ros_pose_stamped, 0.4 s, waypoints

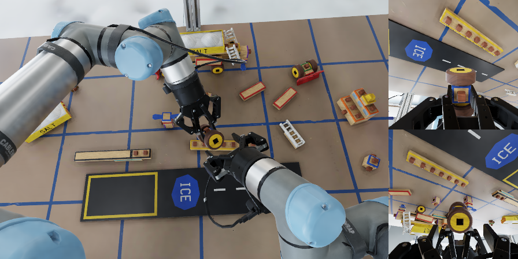R 406 -68 215, 62 37 -69, -52 85 -1, 76. L 454 -39 174, -57 -34 -75, 51 -86 1, 32. Camera 197 -27 807, 40 4 -92, -3 -100 -6
right_pose: {position: {x: 0.4059, y: -0.0679, z: 0.2154}, orientation: {x: -0.251, y: 0.885, z: 0.101, w: 0.379}}
right_gripper: {position: 0.0756}
left_pose: {position: {x: 0.4544, y: -0.0386, z: 0.1737}, orientation: {x: 0.902, y: 0.245, z: -0.342, w: 0.096}}
left_gripper: {position: 0.0318}

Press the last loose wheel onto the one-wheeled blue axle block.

right_pose: {position: {x: 0.4064, y: -0.1484, z: 0.2154}, orientation: {x: -0.251, y: 0.885, z: 0.101, w: 0.379}}
right_gripper: {position: 0.0753}
left_gripper: {position: 0.0000}
